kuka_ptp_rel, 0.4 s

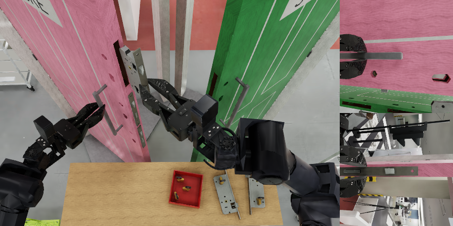R joints -61 -33 30 -128 -95 51 -42, 510 46 577, 75 66 -8, 66 -75 1, 20. L joints -11 47 0 -113 49 31 -24, 580 216 343, 75 -64 -17, -64 -76 0, 14. Camera 149 -3 1148, 44 -1 -90, -4 -100 0

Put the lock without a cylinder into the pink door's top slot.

R: PTP_REL {A1 -0.84, A2 1.33, A3 1.07, A4 1.53, A5 1.30, A6 -0.03, A7 0.38}
R: GRIP(0.0)
L: GRIP(0.0)
